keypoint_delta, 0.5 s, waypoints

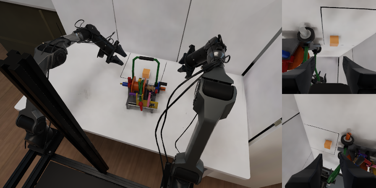R 196 612 592, -38 85 37, -20 32 -93, 37. L -101 671 704, 73 67 -16, 22 0 98, 60. Camera 799, 0 82 57, 100 0 0

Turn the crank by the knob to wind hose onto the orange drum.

R500500500501499504499502496 L469471497501501504498502496
